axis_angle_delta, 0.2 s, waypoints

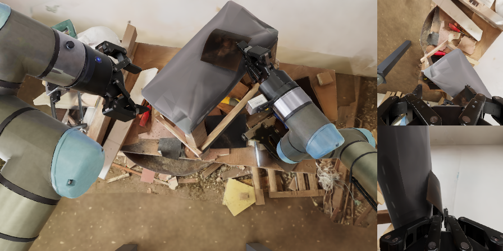R 701 -113 339, 85 51 -11, 8 9 99, 6. L 550 126 413, 9 -52 -85, 98 19 0, 87. Camera 328 31 939, 27 -1 -96, 0 -100 1

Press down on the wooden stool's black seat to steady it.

right position: -0.2 0.0 -0.2; rotation: 0.80 -0.58 -0.17 0.1; gripper: 2.4
left position: 0.0 0.0 -0.1; rotation: -0.06 0.07 1.00 0.3; gripper: 8.8
